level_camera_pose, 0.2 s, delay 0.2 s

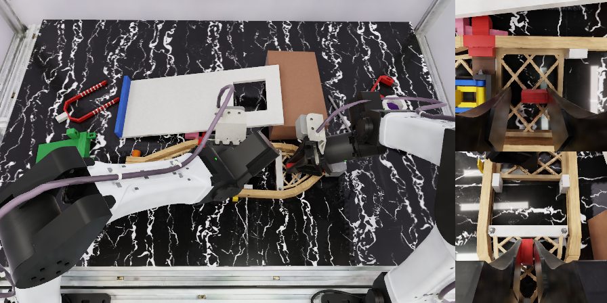R 153 687 309, -88 48 1, 1 0 100, 13. L 7 702 318, 1 72 69, 100 1 -3, 41. Camera 724, 1 89 45, 100 -1 0
R538672327412548501501500600013 L502675330501572569600501497041

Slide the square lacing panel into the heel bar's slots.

R538672327412548501501500600000 L496665322498576565600498506041
